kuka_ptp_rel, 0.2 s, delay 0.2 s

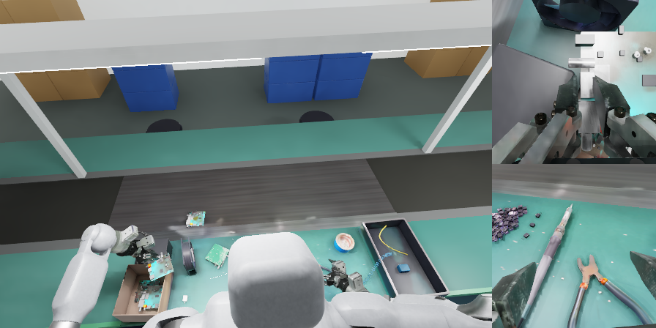R joints -22 -17 -79 136 57 23 23, 292 -287 114, 77 28 -58, 34 -94 0, 87. L joints 84 -12 -55 -101 -17 22 80, 360 418 172, 15 -39 -91, -93 -36 0, 15. Camera -124 46 1228, 68 -3 -73, -7 -100 -2

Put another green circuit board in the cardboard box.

R: GRIP(88.2)
L: PTP_REL {A1 7.21, A2 1.39, A3 -0.26, A4 4.00, A5 -1.48, A6 -13.41, A7 -1.17}
L: GRIP(0.0)
